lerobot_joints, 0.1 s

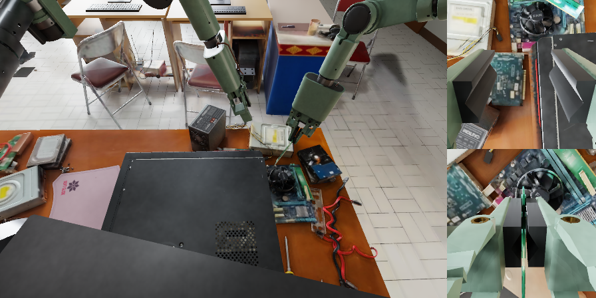R joints 23 83 -43 -65 147 59 73, 572 -119 210, -8 10 -99, -44 -90 -6, 3. L joints -13 65 -8 -99 -100 67 -11, 538 38 323, 7 -41 -91, -98 -18 0, 41. Torso joints 597. Base. Head 12 52. Camera 103 12 708, 60 12 -79, 21 -98 1
{"right_j1.pos": 23.5, "right_j2.pos": 82.6, "right_j3.pos": -43.0, "right_j4.pos": -64.8, "right_j5.pos": 146.5, "right_j6.pos": 58.7, "right_j7.pos": 72.5, "right_grip.pos": 4, "left_j1.pos": -13.4, "left_j2.pos": 64.8, "left_j3.pos": -8.4, "left_j4.pos": -98.6, "left_j5.pos": -99.9, "left_j6.pos": 66.7, "left_j7.pos": -11.2, "left_grip.pos": 54, "t1.pos": 596.8, "forward.pos": 0.0, "left.pos": 0.0, "turn_left.pos": 0.0, "pan.pos": 11.9, "tilt.pos": 51.9}

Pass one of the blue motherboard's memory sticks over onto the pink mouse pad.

{"right_j1.pos": 25.5, "right_j2.pos": 83.2, "right_j3.pos": -43.8, "right_j4.pos": -64.9, "right_j5.pos": 150.6, "right_j6.pos": 58.0, "right_j7.pos": 84.4, "right_grip.pos": 0, "left_j1.pos": -13.4, "left_j2.pos": 64.8, "left_j3.pos": -8.4, "left_j4.pos": -98.6, "left_j5.pos": -99.9, "left_j6.pos": 66.8, "left_j7.pos": -11.2, "left_grip.pos": 55, "t1.pos": 596.8, "forward.pos": 0.0, "left.pos": 0.0, "turn_left.pos": 0.0, "pan.pos": 11.9, "tilt.pos": 51.8}
